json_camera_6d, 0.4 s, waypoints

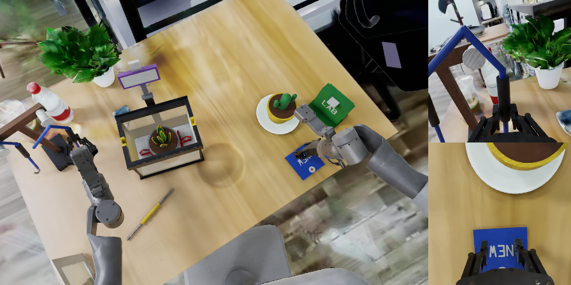R 287 23 1018, -18 5 98, 82 -55 18, 39. L -401 -11 896, -52 -78 34, 85 -41 33, 16. Camera 1025, 0 -31 -95
{"right": {"position": [0.287, 0.023, 1.018], "rotation": [-0.550, -0.833, -0.057, 0.815, -0.550, 0.181], "gripper": 0.039}, "left": {"position": [-0.401, -0.011, 0.896], "rotation": [0.119, -0.463, -0.879, 0.847, -0.415, 0.333], "gripper": 0.016}}

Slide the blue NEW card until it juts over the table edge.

{"right": {"position": [0.280, 0.017, 1.033], "rotation": [-0.537, -0.835, -0.119, 0.816, -0.550, 0.178], "gripper": 0.040}, "left": {"position": [-0.414, -0.026, 0.902], "rotation": [0.118, -0.464, -0.878, 0.847, -0.415, 0.333], "gripper": 0.000}}
